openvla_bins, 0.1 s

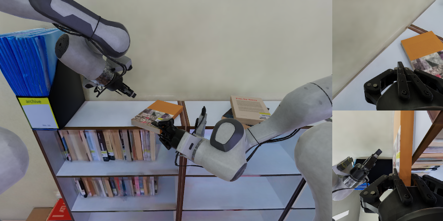R -43 63 712, -74 -33 59, 0 87 49, 25. L -145 -69 791, 44 34 83, 68 48 -55, 0. Camera 715, 1 -87 -50

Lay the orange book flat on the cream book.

136 122 124 128 130 129 0 128 128 128 128 128 128 0
